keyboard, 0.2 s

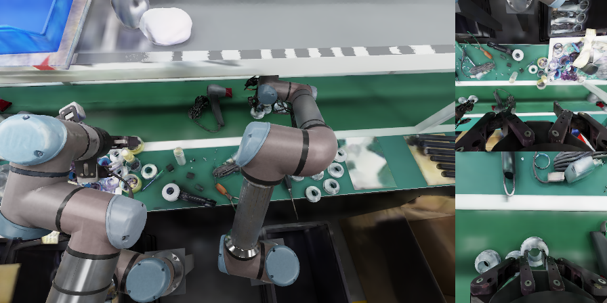R 207 900 664, 0 100 0, -100 0 -9, 33. L -300 561 276, -7 90 44, -100 -3 -9, 87. Camera 968, 4 91 42, 100 -5 0

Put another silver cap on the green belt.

R> a11 f15 w15 x33
